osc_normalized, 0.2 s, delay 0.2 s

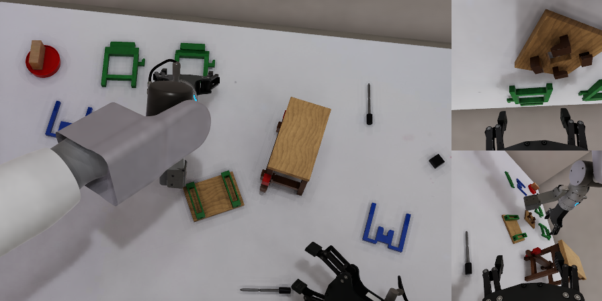R 340 -58 112, 46 86 -23, 57 -9 81, 71. L 648 177 48, 64 7 -76, -10 100 0, 72. Camera 188 36 993, 33 5 -94, 16 -99 0

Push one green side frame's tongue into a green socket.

[0.000, 0.000, 0.000, 0.000, 0.000, 0.000, -1.00, 0.043, 0.005, -0.064, 0.000, 0.000, 0.000, -1.00]
